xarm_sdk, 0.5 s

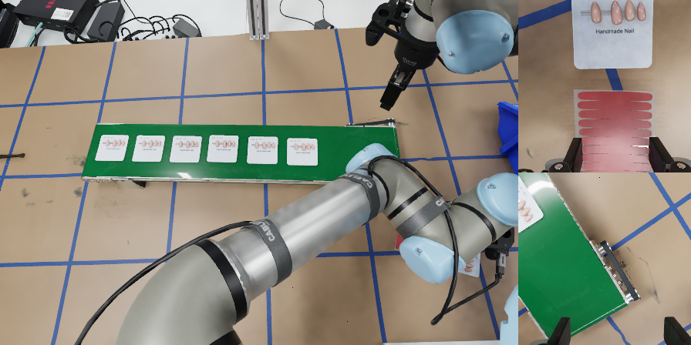R 612 -290 210, 0 1 -100, 82 -57 -1, 83. L 329 -354 36, 0 0 -100, -95 32 0, 60. Camera 173 -22 811, 41 4 -91, -2 -100 -5
right.set_servo_cartesian([611.8, -289.6, 209.8, -179.7, -0.4, 55.2])
right.set_gripper_position(801)
left.set_servo_cartesian([329.0, -354.0, 36.3, -179.9, -0.3, -108.5])
left.set_gripper_position(577)

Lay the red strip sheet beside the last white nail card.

right.set_servo_cartesian([611.7, -289.6, 209.8, -179.7, -0.3, 55.2])
right.set_gripper_position(803)
left.set_servo_cartesian([328.5, -357.1, 12.2, -180.1, -0.1, -108.4])
left.set_gripper_position(476)
